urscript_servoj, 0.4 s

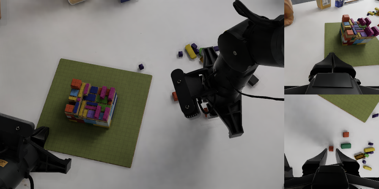R joints 38 98 -41 6 37 -71, 230 -182 31, 1 7 -100, 100 -4 0, 26. L joints -32 103 -15 1 -43 2, 271 132 13, 62 -40 -68, -54 -84 0, 0. Camera 8 -3 688, 39 -9 -92, -27 -96 -2
servoj([0.6705, 1.7165, -0.7158, 0.1111, 0.6428, -1.2378]) # right
rq_move(190) # right
servoj([-0.5590, 1.8018, -0.2637, 0.0174, -0.7456, 0.0278]) # left
rq_move(255) # left

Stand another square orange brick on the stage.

servoj([0.6782, 1.7571, -0.6835, 0.1208, 0.5709, -1.2538]) # right
rq_move(186) # right
servoj([-0.5610, 1.7997, -0.2656, 0.0151, -0.7109, 0.0251]) # left
